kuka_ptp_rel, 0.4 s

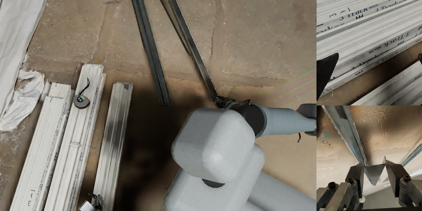R joints -116 54 35 87 -100 -19 -6, 167 -568 87, 66 -40 -64, 68 68 28, 31. L joints 92 -76 -28 -115 -10 29 2, 422 204 228, 81 -13 -57, -16 -99 0, 101. Camera -6 314 1836, 21 -36 -91, -87 -49 0

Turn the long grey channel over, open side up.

R: PTP_REL {A1 -0.66, A2 2.79, A3 6.48, A4 -3.46, A5 12.92, A6 3.44, A7 17.72}
R: GRIP(0.0)
